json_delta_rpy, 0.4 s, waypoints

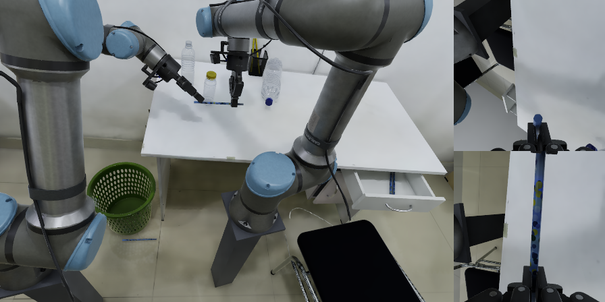R 356 -331 857, -49 9 -87, 85 -15 -50, 7. L 384 -213 868, -49 -69 -53, 81 -14 -57, 6. Camera -332 0 1478, 58 -29 -76, -28 -95 15

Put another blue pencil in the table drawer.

{"right": {"position": {"x": 0.5, "y": 0.0, "z": 0.6}, "rotation": {"roll": -0.3, "pitch": -0.1, "yaw": 0.2}, "grip": 0.00}, "left": {"position": {"x": 0.6, "y": -0.8, "z": 0.8}, "rotation": {"roll": -0.5, "pitch": 0.1, "yaw": 0.0}, "grip": 0.21}}
